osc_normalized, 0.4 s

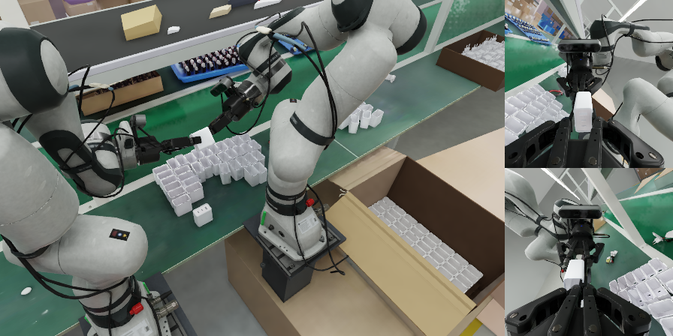R 260 -148 242, -21 94 -25, 74 -1 -67, 3. L 248 -110 253, -16 -98 -15, -74 2 67, 32. Camera -465 197 901, 57 -41 -71, -58 -81 0

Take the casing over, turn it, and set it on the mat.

[0.001, -0.027, -0.002, 0.001, 0.007, 0.008, 0.60, 0.003, -0.002, 0.000, 0.007, 0.000, -0.004, 1.00]
